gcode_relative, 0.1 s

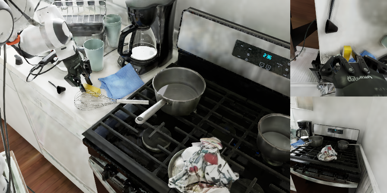R 440 297 26, 17 -31 -93, 87 50 -1, 44. Camera 152 -604 839, 39 61 -69, 84 -54 0

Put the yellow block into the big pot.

G91 G1 X-0.5 Y-0.7 Z-0.4 A0.0 B0.0 C0.0 S44.2
